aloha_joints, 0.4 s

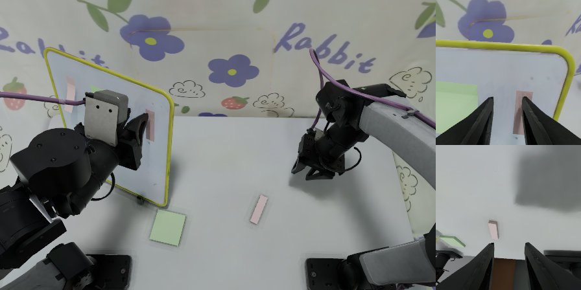R joints 12 97 66 -71 -21 30, 228 -202 96, -27 31 -91, -38 -90 -20, 33. L joints -40 49 45 -19 -20 -9, 274 156 288, 88 -29 -37, -31 -95 1, 31. Camera 48 -5 710, 38 1 -93, 2 -100 -1
[-0.695, 0.859, 0.792, -0.335, -0.352, -0.160, 0.34, 0.205, 1.695, 1.152, -1.241, -0.364, 0.525, 0.37]

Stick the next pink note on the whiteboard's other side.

[-0.735, 0.786, 0.828, -0.453, -0.384, -0.169, 0.36, 0.205, 1.695, 1.152, -1.241, -0.364, 0.525, 0.38]
